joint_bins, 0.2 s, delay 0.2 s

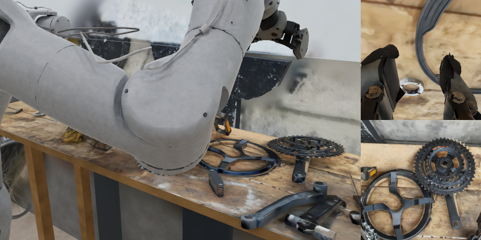R joints -28 -31 68 -101 -23 8 76, 555 -351 267, 77 19 -61, 26 -97 3, 120. L joints 29 -16 -33 -103 6 47 -88, 370 393 42, 0 0 -100, 37 -93 0, 38. Camera -110 -767 360, 64 70 -32, 74 -67 0

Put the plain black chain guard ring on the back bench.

128 128 128 128 128 128 128 255 123 129 133 128 126 128 129 81
